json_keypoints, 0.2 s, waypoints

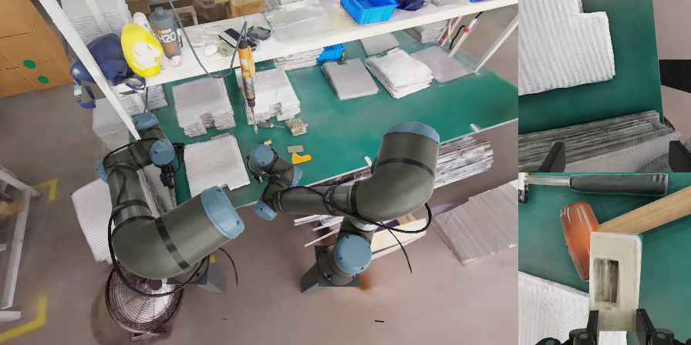R 387 43 109, 33 11 -94, -82 -45 -34, 34. L 309 389 175, -18 -3 -98, -96 -20 18, 87. Camera -192 -1 1055, 52 2 -85, 1 -100 -1
{"right": {"points": [347.3, 30.1, 221.1, 409.7, 55.0, 118.0, 365.0, 30.6, 99.3]}, "left": {"points": [330.6, 392.8, 293.3, 258.0, 377.8, 184.8, 360.9, 399.7, 165.6]}}

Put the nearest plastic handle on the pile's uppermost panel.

{"right": {"points": [386.4, 92.4, 220.0, 425.0, 105.0, 106.7, 407.7, 96.3, 101.6]}, "left": {"points": [330.8, 392.5, 293.1, 257.7, 377.6, 184.8, 361.1, 399.5, 165.3]}}
